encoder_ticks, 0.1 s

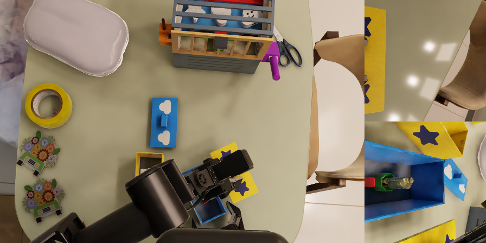R joints 37 -25 39 -110 -3 7 -19, 187 -27 34, 73 39 -56, 47 -88 0, 88. L joints -6 19 -52 -126 7 76 -11, 281 -70 111, 27 -54 -79, -88 -47 2, 34. Camera 163 45 1168, 22 1 -97, 5 -100 0
2470,1762,2494,802,2014,2125,1837,88,1977,2262,1453,609,2127,2912,1925,34

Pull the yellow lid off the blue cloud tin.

2471,1763,2495,802,2014,2125,1837,88,1949,2228,1441,700,2118,2855,1927,0
